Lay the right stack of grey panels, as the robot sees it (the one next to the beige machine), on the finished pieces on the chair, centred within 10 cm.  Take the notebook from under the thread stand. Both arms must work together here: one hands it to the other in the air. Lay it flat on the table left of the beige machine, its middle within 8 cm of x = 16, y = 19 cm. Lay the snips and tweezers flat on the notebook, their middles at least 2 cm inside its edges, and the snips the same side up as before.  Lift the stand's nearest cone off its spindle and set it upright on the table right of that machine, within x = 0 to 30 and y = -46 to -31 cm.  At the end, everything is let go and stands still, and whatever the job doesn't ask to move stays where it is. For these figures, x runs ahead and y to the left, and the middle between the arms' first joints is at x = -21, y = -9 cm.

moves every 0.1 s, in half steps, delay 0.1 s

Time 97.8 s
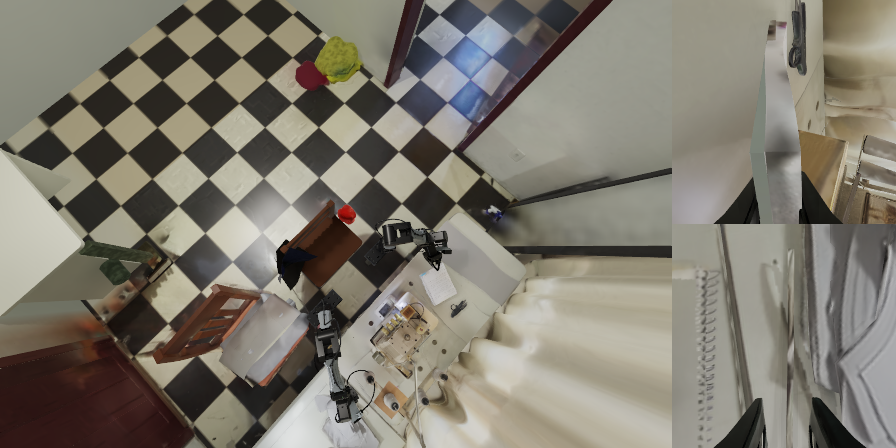C577 R515927126534586462421504438024 L629922285536543417519410461016

R489532503504502513500 L489510494494502508490
R487532504504502513500 L489510494496500510490
R486532505504502513500 L489510494496500510490
R486532505505502511500 L489510494496500510490
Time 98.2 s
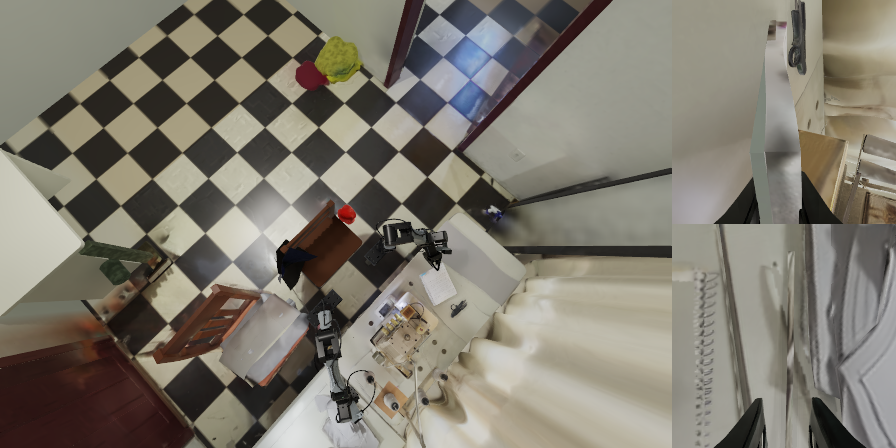C577 R515927125534586462422503438024 L629922285536543417519410461016

R487528507505502511500 L490508496496500510490
R490522507504502507500 L492508497496500510490
R494512506 L492506497497500508490
R496508507 L493504498498500507490
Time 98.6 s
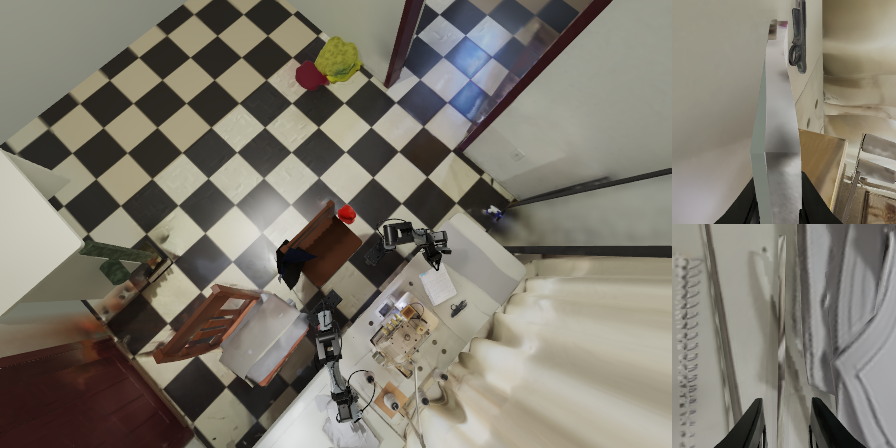C577 R514930125530588462421500439024 L629923285535542417519410462016

R498508507 L496504499
R498508507 L496504499
R498508507 L496502499
R500508506 L497502500
R500506506
